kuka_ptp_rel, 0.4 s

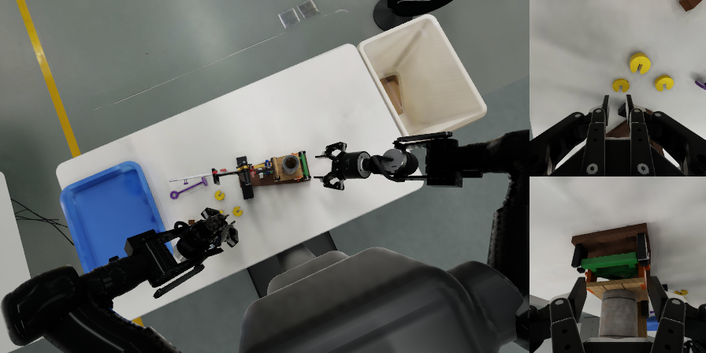R joints 51 -40 -21 87 63 -1 -1, 301 -154 91, 28 54 -79, -91 42 -3, 62. L joints -73 29 32 -107 95 -22 14, 236 170 85, 12 -25 -96, 91 41 1, 25. Camera 235 51 926, 11 -4 -99, -33 -94 0

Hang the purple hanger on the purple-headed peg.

R: PTP_REL {A1 0.00, A2 0.00, A3 0.00, A4 0.00, A5 0.00, A6 -0.10, A7 0.00}
R: GRIP(62.6)
L: PTP_REL {A1 -1.53, A2 1.06, A3 3.67, A4 9.36, A5 9.40, A6 5.50, A7 -10.34}
L: GRIP(23.7)
